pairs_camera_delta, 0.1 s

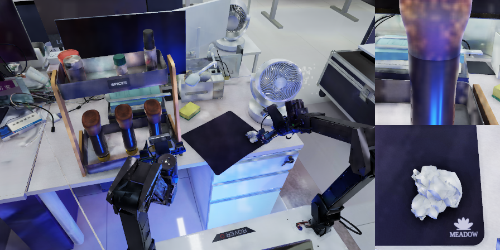R 331 29 1083, -38 17 91, 82 -39 42, 87. L -107 59 968, -28 -68 68, 96 -21 19, 87. Camera 867, 0 -73 -69

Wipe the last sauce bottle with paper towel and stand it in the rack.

R: position x=+0 y=+0 z=-9 rotation rx=-0.4 ry=-0.4 rz=-0.4 grip=+1 | L: position x=+1 y=+10 z=-8 rotation rx=-2.9 ry=-0.8 rz=+0.7 grip=+1
